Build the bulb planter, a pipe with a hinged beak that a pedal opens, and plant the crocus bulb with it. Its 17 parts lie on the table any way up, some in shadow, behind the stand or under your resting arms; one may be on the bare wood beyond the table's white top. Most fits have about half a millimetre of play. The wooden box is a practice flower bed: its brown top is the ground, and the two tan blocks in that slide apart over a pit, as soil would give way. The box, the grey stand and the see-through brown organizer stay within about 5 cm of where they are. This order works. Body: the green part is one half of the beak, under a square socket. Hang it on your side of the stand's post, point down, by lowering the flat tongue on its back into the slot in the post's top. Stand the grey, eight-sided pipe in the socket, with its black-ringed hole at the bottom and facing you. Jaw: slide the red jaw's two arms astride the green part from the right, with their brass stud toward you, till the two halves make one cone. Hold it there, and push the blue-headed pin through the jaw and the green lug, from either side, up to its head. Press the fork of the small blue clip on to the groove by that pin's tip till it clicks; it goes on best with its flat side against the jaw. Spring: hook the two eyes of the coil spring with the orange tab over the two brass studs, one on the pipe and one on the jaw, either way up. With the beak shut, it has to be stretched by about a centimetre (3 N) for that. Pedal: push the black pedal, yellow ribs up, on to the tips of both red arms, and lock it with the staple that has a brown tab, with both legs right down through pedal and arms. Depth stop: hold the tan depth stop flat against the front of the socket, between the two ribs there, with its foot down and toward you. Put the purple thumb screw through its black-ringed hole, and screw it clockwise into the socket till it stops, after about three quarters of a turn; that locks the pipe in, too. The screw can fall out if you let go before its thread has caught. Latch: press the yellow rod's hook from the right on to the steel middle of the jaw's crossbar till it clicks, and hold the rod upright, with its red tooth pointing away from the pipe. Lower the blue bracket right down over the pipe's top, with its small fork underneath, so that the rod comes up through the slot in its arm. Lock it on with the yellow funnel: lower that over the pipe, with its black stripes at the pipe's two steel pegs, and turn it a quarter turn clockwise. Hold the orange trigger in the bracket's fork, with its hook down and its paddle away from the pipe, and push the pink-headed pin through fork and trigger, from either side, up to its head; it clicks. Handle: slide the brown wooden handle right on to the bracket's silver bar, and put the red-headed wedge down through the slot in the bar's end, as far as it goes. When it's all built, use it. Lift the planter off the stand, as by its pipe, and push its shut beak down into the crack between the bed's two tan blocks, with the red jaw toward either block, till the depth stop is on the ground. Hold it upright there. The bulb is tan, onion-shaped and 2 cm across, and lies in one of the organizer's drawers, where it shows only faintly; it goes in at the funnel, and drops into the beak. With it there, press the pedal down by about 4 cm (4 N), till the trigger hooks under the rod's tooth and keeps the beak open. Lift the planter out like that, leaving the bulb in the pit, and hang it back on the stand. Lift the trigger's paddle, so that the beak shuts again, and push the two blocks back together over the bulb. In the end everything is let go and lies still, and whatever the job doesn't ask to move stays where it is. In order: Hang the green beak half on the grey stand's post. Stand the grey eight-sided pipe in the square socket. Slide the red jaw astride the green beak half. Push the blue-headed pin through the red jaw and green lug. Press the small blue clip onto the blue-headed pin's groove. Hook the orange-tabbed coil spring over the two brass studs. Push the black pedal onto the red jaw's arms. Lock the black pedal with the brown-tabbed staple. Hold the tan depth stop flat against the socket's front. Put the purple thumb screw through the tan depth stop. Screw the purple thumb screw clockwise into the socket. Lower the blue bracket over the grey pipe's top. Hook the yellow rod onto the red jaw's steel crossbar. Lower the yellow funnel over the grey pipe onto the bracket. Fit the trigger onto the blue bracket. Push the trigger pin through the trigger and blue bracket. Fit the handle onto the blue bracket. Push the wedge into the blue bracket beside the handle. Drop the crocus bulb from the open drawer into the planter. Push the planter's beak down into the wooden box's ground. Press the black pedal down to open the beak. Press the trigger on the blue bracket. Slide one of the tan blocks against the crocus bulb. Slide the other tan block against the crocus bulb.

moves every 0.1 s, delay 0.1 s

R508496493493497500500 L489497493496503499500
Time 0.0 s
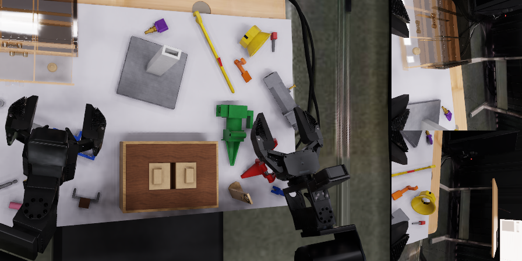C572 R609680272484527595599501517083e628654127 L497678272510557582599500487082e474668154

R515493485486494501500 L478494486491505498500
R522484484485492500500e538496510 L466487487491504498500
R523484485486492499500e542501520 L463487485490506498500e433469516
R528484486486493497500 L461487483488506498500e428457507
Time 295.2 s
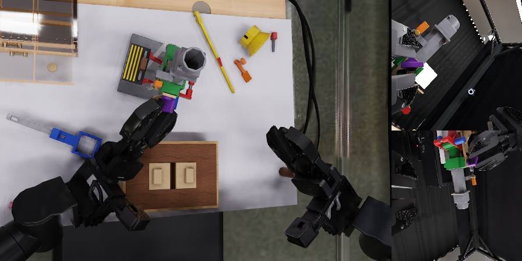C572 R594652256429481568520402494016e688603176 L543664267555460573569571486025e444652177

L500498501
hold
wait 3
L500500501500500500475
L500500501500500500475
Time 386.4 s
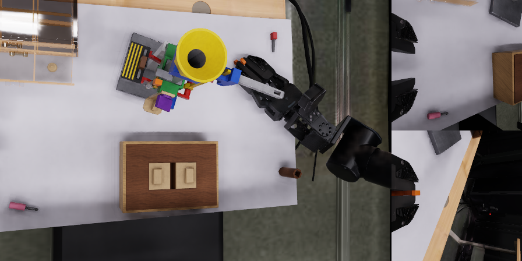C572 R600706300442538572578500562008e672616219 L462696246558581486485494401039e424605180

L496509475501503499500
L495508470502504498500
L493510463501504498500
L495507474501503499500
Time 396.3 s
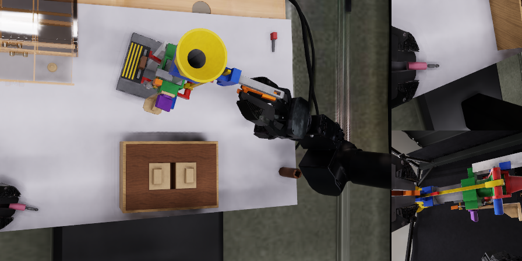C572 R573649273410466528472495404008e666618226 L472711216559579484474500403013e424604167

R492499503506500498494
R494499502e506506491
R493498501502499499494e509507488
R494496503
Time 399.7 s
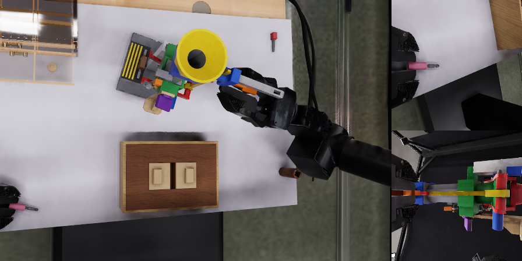C572 R564647276410465525472503404008e666625223 L472711216559579484474500403013e424604167

R494499502
R497499502
hold
hold
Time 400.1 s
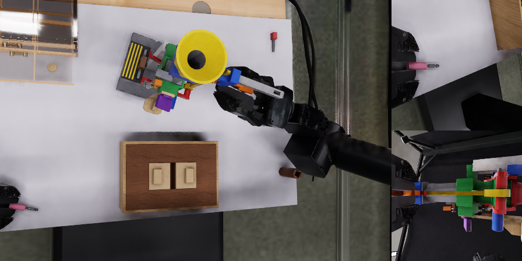C572 R562647276410464524473504404008e665626224 L472711216559579484474500403013e424603165

hold
L501486500
L501473500
L513472507497495495490
L525478511494490491490
L531483510491488490490
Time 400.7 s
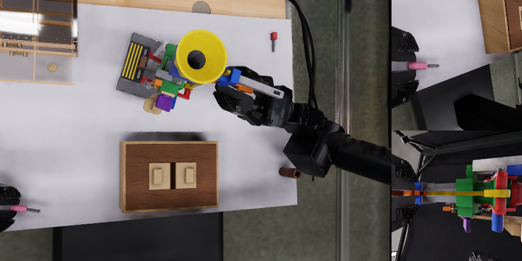C572 R562647276410464524473504404008e665626224 L477702217565575485481496402012e424602163

L533484510490488489490
L533484510490488488490
L533484510489488488490
L533484510489489489490
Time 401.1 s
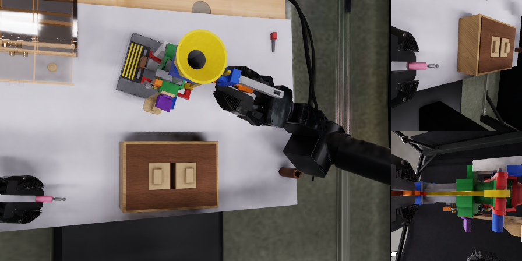C572 R562647276410464524473504404008e665626224 L489695222578561488498484401012e424603165

L533483510489489489490
L532483511489489489490
L531483511489488489490
L532482511488489489490
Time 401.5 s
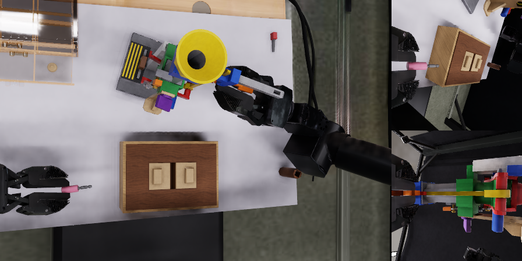C572 R562647276410464524473504404008e665626224 L502688227588546494510468406013e424604168

L531482511488489489490
L531481512488489489490
L530481511488489489490
L531481511488490489490
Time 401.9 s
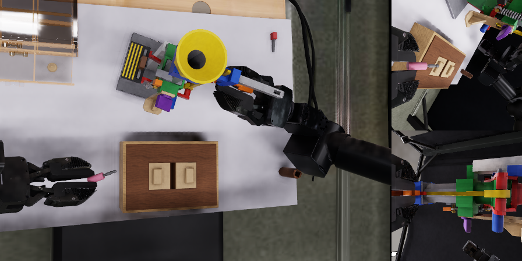C572 R562647276410464524473504404008e665626224 L514680233595532503519451415013e424605172

L530481511487490489490
L530480511487490489490
L529480511487490490490
L529480511486490490490
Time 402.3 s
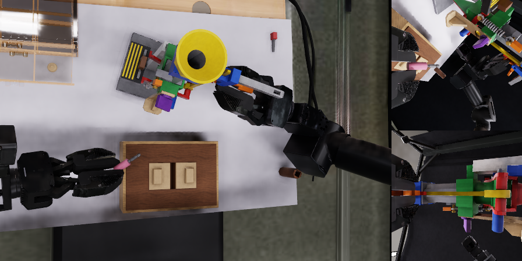C572 R562647276410464524473504404008e665626224 L525672239597518514523434428012e424607176

L529480511486490490490
L528480511486491490490
L528479512486491489490
L527478513485491489490
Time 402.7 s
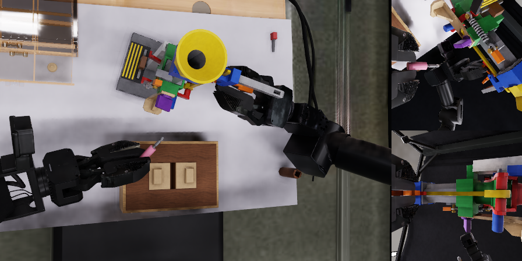C572 R562647276410464524473504404008e665626224 L536664245596508526521419446012e424608180

L527478511485491490490
L526477512485491491490
L525477511485492490490
L524476512485492490490
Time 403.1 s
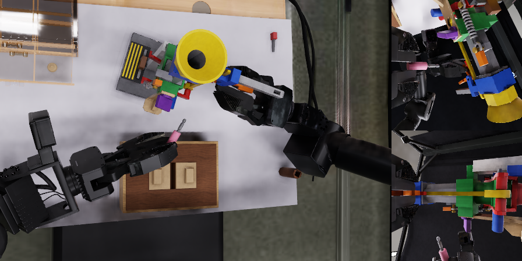C572 R562647276410464524473504404008e665626224 L546655251593501538515407467012e425610186

L524476512485492491490
L523474511485493491490
L522474510484493491490
L515482509490496494490
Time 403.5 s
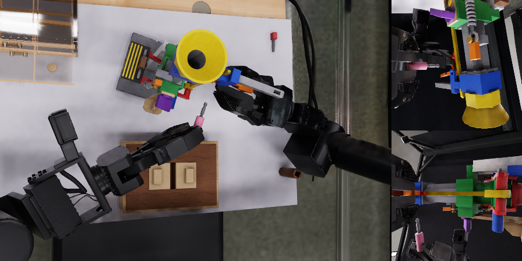C572 R562647276410464524473504404008e665626224 L554646257587500549505401490012e426611192

L509491506497499497490
L504497507
L503498507499499500490
L503498507498499499490
